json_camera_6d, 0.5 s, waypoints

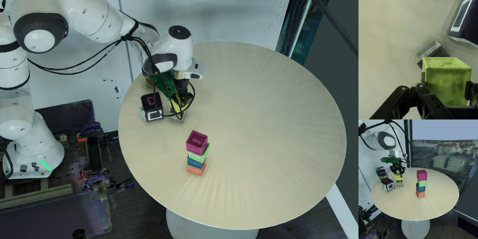R -1 -74 1415, -1 58 82, -58 -67 47, 49. Camera 1216, 0 -58 -81
{"arm": {"position": [-0.001, -0.074, 1.415], "rotation": [-0.818, 0.467, -0.337, -0.576, -0.669, 0.470], "gripper": 0.049}}

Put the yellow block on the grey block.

{"arm": {"position": [0.001, -0.064, 1.430], "rotation": [-0.816, 0.467, -0.340, -0.577, -0.668, 0.469], "gripper": 0.009}}
